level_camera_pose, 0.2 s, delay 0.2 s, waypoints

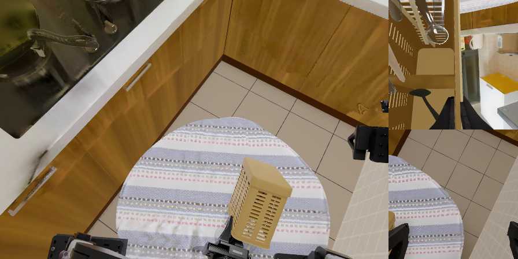R 393 552 211, 6 89 45, 100 -2 -9, 90. L 96 712 59, 26 22 94, -95 -10 29, 4. Camera 854, 0 92 40, 100 0 0
R598638303506589545600498491090 L524678265526522594405490529004

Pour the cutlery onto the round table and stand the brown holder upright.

L532677279515515598403482518000
